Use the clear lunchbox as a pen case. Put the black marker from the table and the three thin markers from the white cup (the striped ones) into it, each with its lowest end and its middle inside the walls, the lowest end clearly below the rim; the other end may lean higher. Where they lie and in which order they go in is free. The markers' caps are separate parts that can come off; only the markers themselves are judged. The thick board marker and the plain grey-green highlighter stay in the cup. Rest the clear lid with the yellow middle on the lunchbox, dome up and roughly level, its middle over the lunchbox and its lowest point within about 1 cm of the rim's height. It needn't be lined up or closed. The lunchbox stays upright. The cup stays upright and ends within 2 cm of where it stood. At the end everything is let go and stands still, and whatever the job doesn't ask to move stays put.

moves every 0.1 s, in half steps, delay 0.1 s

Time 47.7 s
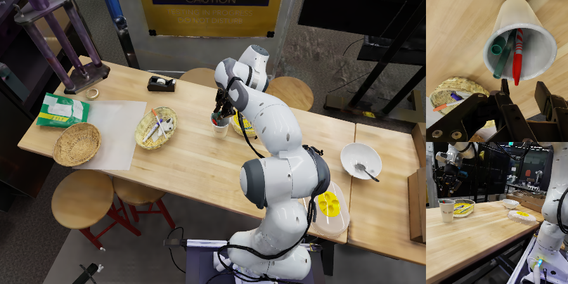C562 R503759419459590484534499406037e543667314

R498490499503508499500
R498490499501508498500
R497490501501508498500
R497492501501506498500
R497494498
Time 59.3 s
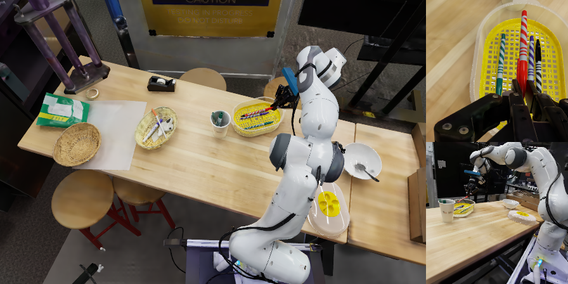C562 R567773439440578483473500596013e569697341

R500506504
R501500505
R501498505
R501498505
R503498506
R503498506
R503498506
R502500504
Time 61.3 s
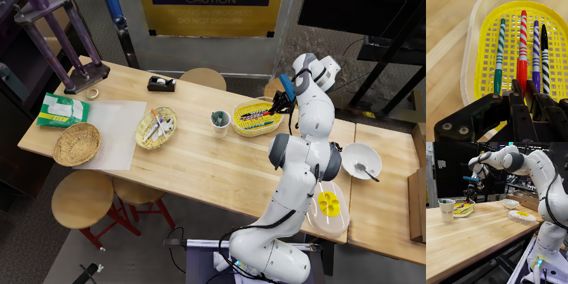C562 R567786440440578482473501596013e569702344

R499520493
R499508493
R499502493503498499514
R499500493503498499512
R499484493503498499512
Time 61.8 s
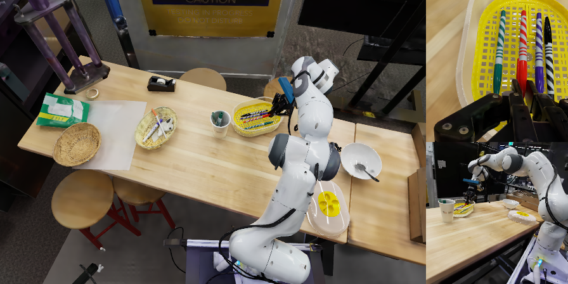C562 R567789440440578482473501596013e569703345

R499470493
R506444478
R513420461502500497500
R524424433500500496511
R530436407500502496511
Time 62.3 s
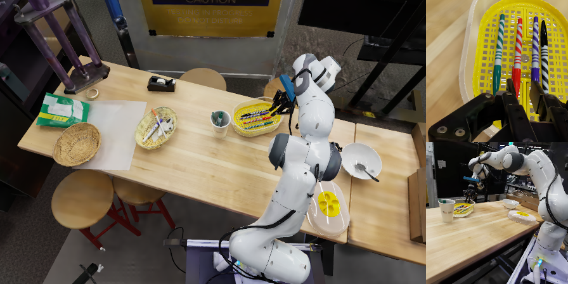C562 R568785441440579484473499596025e569701344

R532456392499500495508
R533474381499500495500
R534488379500502491500
R534496376502502492500
R521498399502500492500
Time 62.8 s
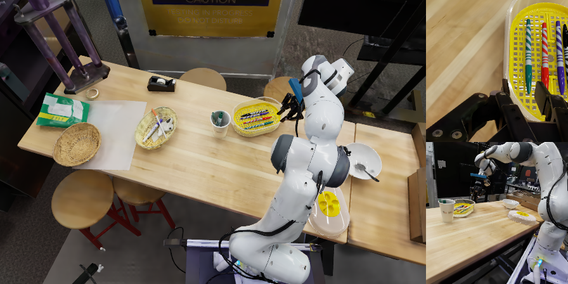C562 R576777427443581485475500597036e567687334

R519496398502500492500
R522498397503500490500
R527498389504500489500
R521498406503500490500
R521496402503500490500
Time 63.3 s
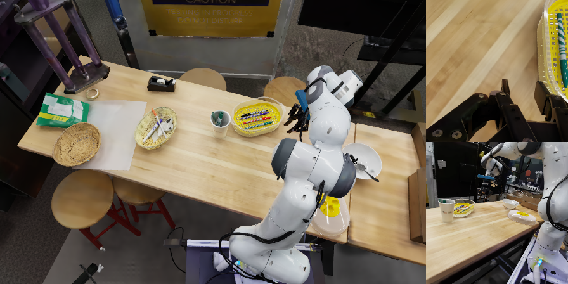C562 R582777414445583486476500597036e565679326

R525496399502500488500
R529498392503500486500
R521496411503500490500
R520496408504500489500
R523496403504500489500
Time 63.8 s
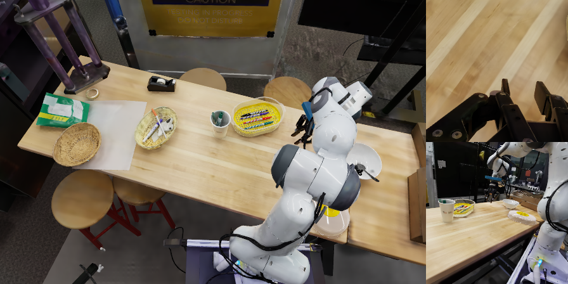C562 R588777399450586489479501598036e562671316

R528498394503500486500
R521496411504500489500
R522496409505500487500
R524496405504500484500
R529498397504502481500
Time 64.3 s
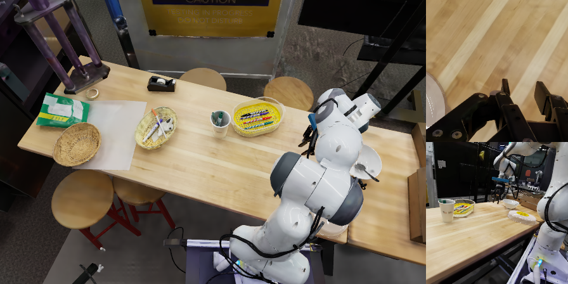C562 R595777386454588491481500598036e560666307

R519496414503500486500
R520496412503500486500
R523496407504500484500
R530498399505502480500
R521498415504500484500
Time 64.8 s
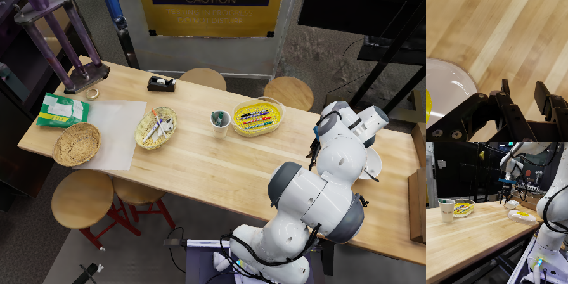C562 R600777374460591493484501599036e557663298

R522496413505502482500
R524496410505502480500
R530498399504502477500
R520496417504502481500
R520496417504502477500
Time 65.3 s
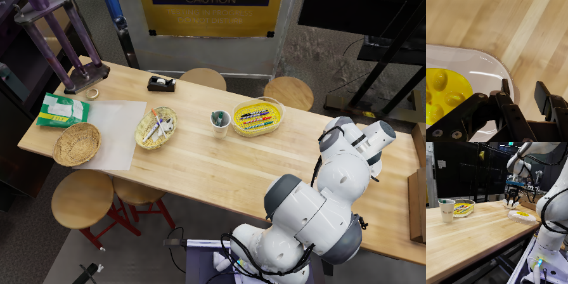C562 R608778359469595496488501599036e552660287

R524498413503504474500
R528502406502504471500
R520500421504506477500
R516498428502506476500
R513498436502506476500
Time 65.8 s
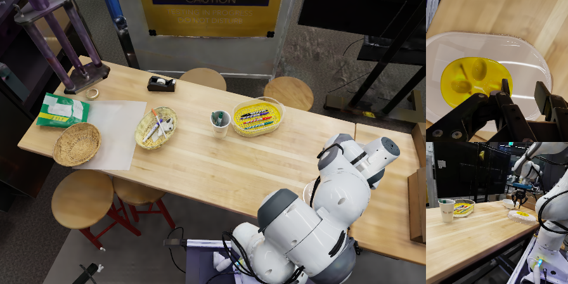C562 R614779346480598498490500600036e546659277

R513498441500506475500
R512498447501508478500
R509496452502506480500
R507496460501506482500
R504496468499504486500
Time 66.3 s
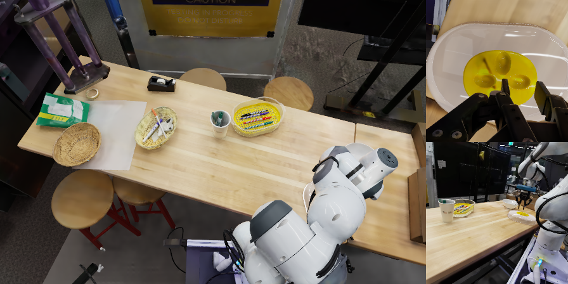C562 R617780338489599500493499600036e542659271

R505496471499504486500
R505496471499504486500
R508496470499504486500
R507496467500504484500
R504494472499504486500
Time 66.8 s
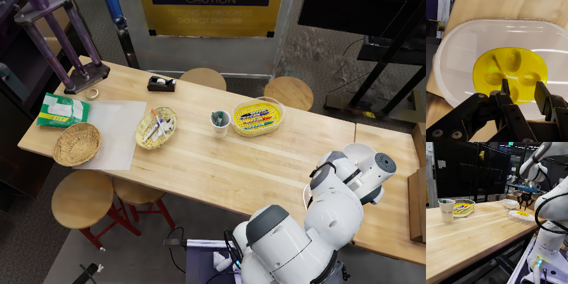C562 R618780335494600500495499600036e539659268

R501494478500502488500
R498492483499502490500
R499494486498502492500
R501494487498502492500
R501494487498502492500
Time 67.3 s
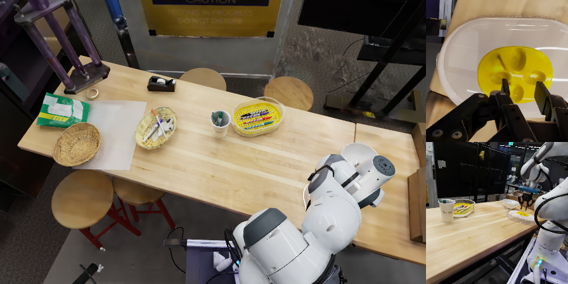C562 R618780333496600501496499600036e538660267

R500494488499500493500
R498494492
R498496496
hold
hold
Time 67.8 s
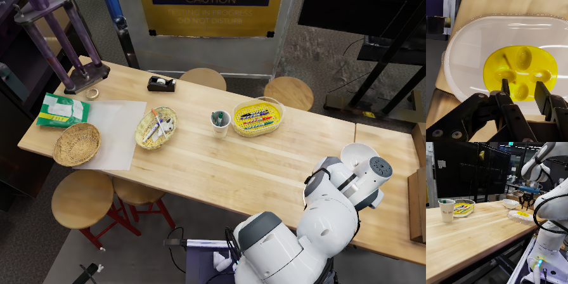C562 R618779332500600501496499600036e535660265

hold
R503502502
R503502502
R503502502
R503502502
R503502502
R503502502
R501514505499498502500
R500524509499494502500
R498540512499490502500
R494552515499488502500
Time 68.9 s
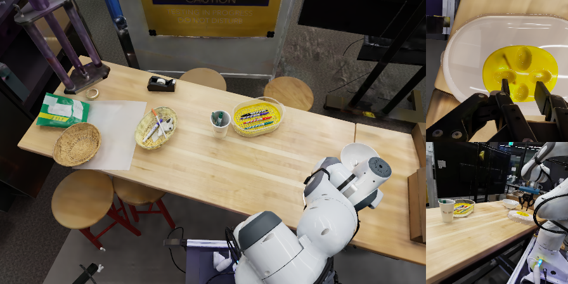C562 R619780332500600501496499600036e535660265

R491550511499488502500
R492544509499490502500
R493530508501492503500
R493520508502492501500
R493512508502492501500
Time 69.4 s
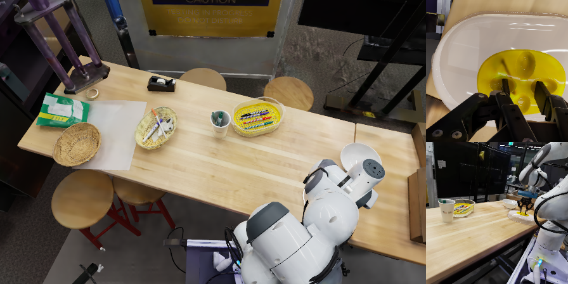C562 R619788333500600499494501600036e539659270

R492510507502494501500
R491510504501494503500
R491510504501494503500
R491510504501494503500
R491510504501494503500
R493510505501494503465
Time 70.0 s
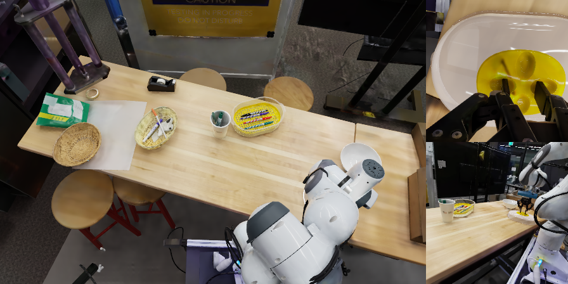C562 R618788333501600500493501600036e540659270

R495504504502496501465
R498498503502498501468
R499500497501500503477
R499500497501502503477
R499500497501502503477
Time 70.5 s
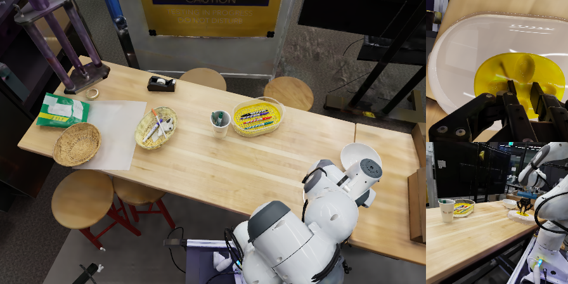C562 R618789334501600500490500600023e540659270

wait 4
R496492502
R492484509
R482460527502500501490
R473438544502498501490
R459404564501494503490
R451378578500490500490
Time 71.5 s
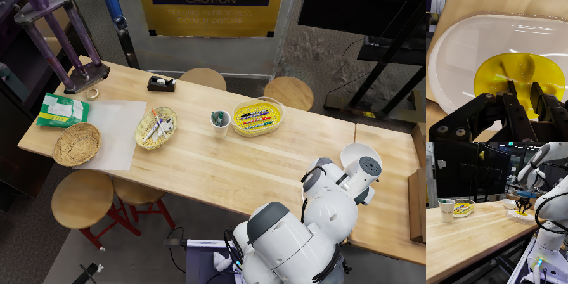C562 R616787337500600500488500599023e540659270

R443370592500488500490
R437374598501484498490
R437406595498484499490
R440434590498484499490
R442458586497484501490
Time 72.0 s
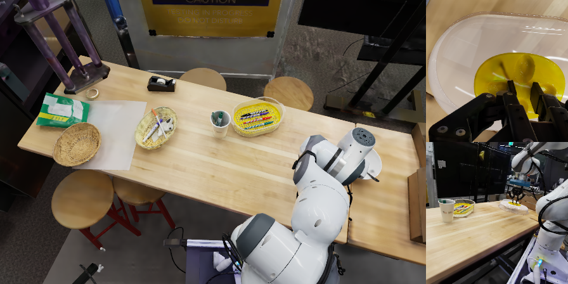C562 R606770354500600502474499597023e536660266

R458472561497492501490
R462480563495490501490
R460484570495488501490
R453484582495484501490
R459486571496486502490
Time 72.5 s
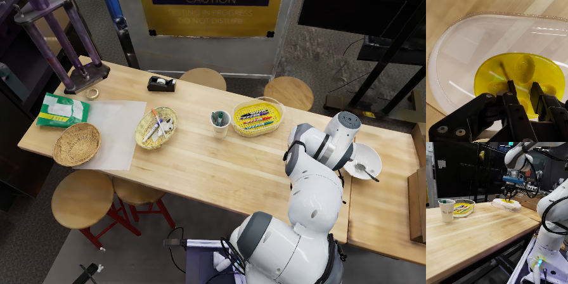C562 R598767366501600502463499593023e538659269

R458486573496484502490
R458486577496482502490
R453484586497476501490
R461484572497480501490
R459486576496478502490
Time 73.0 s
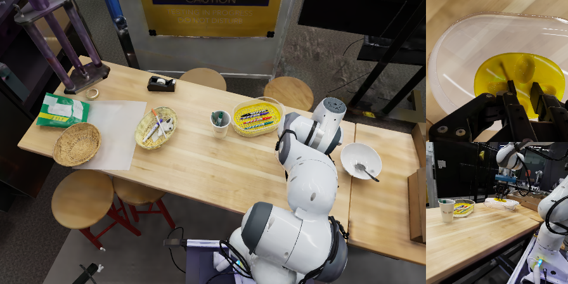C562 R590767377501600501453499588023e540659275

R457486579496476502490
R452486588496472502490
R458486573496478502490
R457486575496474502490
R455486578496470502490
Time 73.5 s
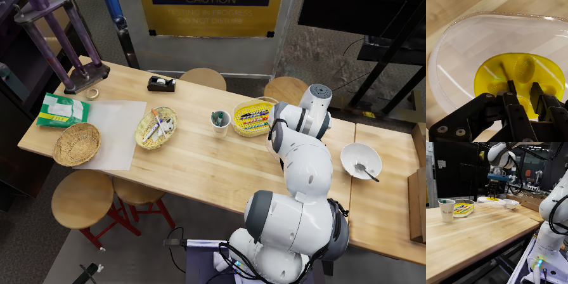C562 R582767391501600501438500579023e543659285

R452486581496468502490
R445486588496464502490
R443486592496460502490
R452486581496464502490
R453486582496462502490
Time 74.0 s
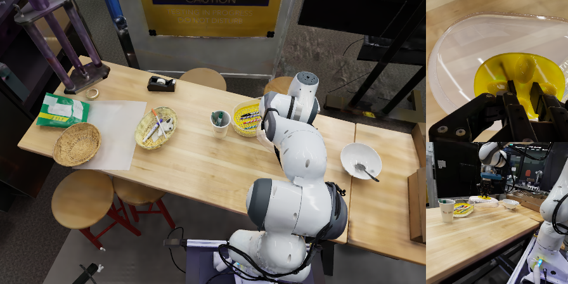C562 R574767405501600502422499563023e545661294

R454486584495458501490
R464486567495466501490
R463488569496462500490
R462488570496456500490
R459488576497450498490
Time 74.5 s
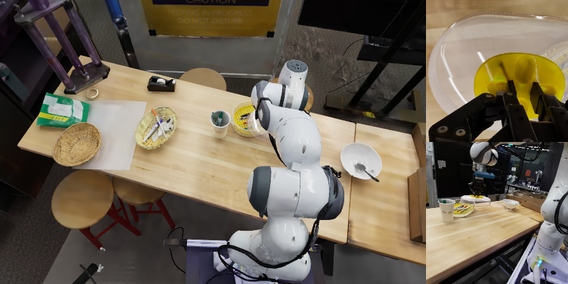C562 R566767417499600502410499543023e546663304

R458488577497446498490
R460490574495446497490
R465490570495446497490
R477490552495462497490
R480488546497464498490
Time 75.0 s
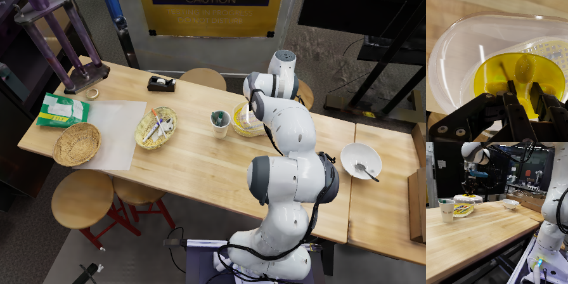C562 R558768429499600502401499511023e547667313

R483488541497464498490
R483486538497464498490
R483486534497468498490
R485486531497472498490
R487486527498476496490
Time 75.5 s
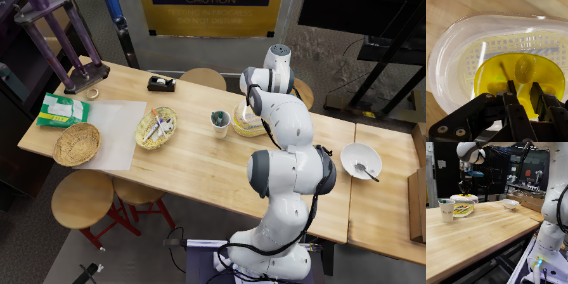C562 R555768434499600501400499491023e548670318

R488486525498476496490
R491486520498482496490
R489484519497482498490
R490484517497484498490
R494484515497488498490
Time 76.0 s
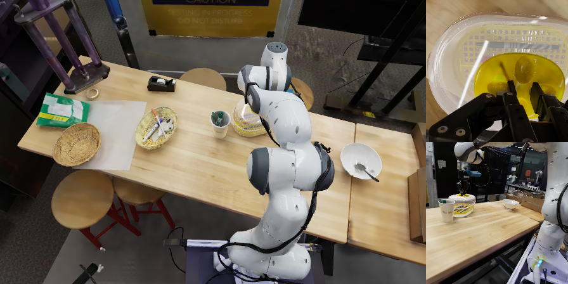C562 R553768438499600501403499477023e548672321

R496484511497492498490
R498486508
R499484506
R497484505
R498484503
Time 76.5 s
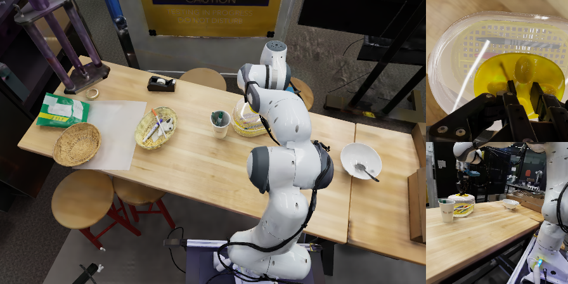C562 R553769439499600501404499472023e548673323

R498486503
R500492504
R501498503
hold
hold
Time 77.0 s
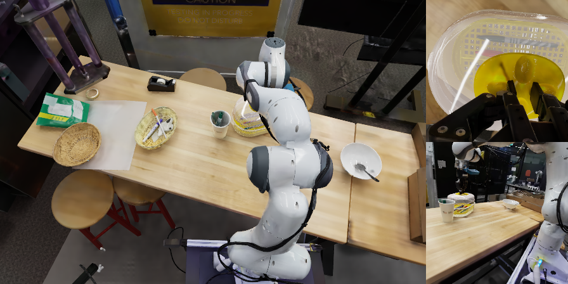C562 R552766440500600499404500470023e548673323

hold
hold
hold
hold
hold
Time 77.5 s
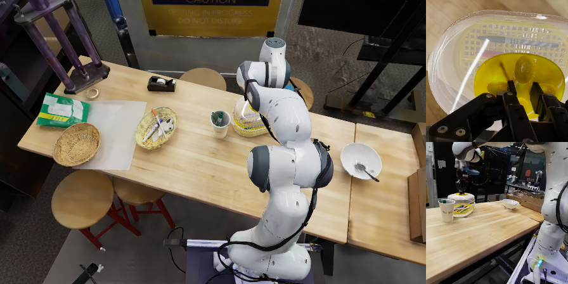C562 R553767440500600499404499472023e548673324

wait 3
R499506497
R498516496
R498526496
R496534495
R498536496
R497532498
